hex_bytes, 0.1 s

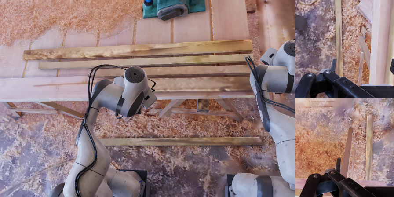R 422 1130 462, 12 99 6, -4 7 -100, 85. L -209 1099 387, -14 99 6, 4 -6 100, 86. Camera 1986, -14 93 34, 99 15 0

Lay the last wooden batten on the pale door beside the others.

8518D48F77F07DA7FF07F77C7188F58277EA808062
